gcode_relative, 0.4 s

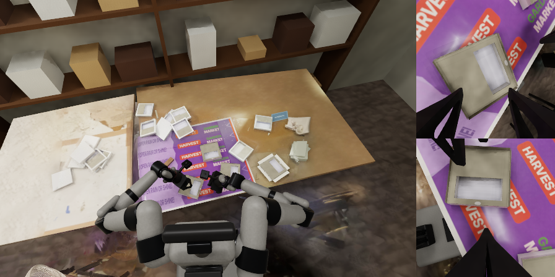R 345 -20 71, 15 54 -83, 96 -26 0, 0. L 358 104 73, 4 -45 -89, -66 -68 31, 60. Camera -104 -33 1212, 55 1 -83, -2 -100 -3

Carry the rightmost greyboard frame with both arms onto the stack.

T1 G91 G1 X13.9 Y-38.3 Z-1.4 A-0.8 B0.2 C0.5 S0.0
T2 G91 G1 X11.4 Y-24.8 Z-1.2 A-1.0 B-2.9 C-8.4 S38.2
